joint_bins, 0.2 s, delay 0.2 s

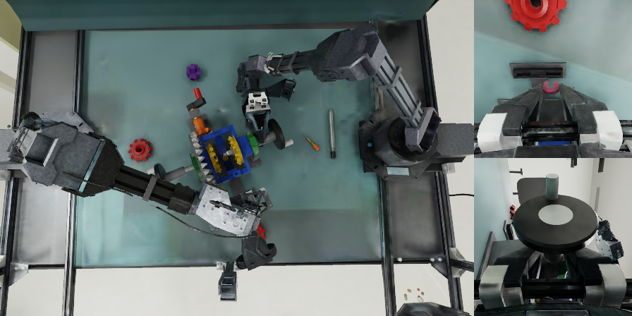R joints -27 51 0 68 118 126, 5 -84 90, -98 -12 14, 14 2 99, 25. L joints -21 42 -28 8 82 45, -159 -19 58, 16 6 -99, -37 93 0, 21. Camera -161 -10 797, 16 -2 -99, -2 -100 2

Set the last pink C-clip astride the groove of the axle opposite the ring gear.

128 128 128 128 128 128 107 129 118 124 130 138 153 46
